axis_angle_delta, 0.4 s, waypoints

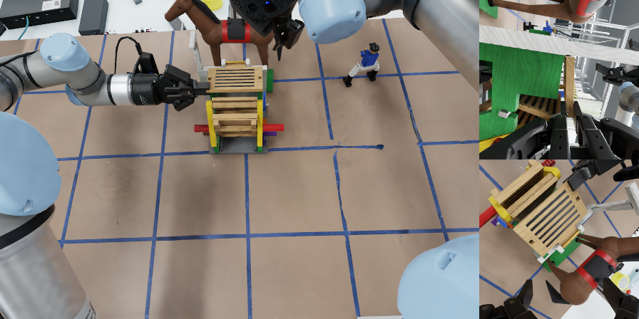R 700 -50 283, 27 21 -94, 63 70 34, 87. L 627 84 195, -3 -100 -1, 16 -1 99, 10. Camera 175 -20 791, 40 4 -91, -2 -100 -5

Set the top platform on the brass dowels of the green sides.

right position: 0.0 0.0 0.0; rotation: -0.46 -0.80 0.39 0.1; gripper: 8.8
left position: 0.3 -0.1 0.0; rotation: -0.18 0.88 -0.43 0.7; gripper: 0.0
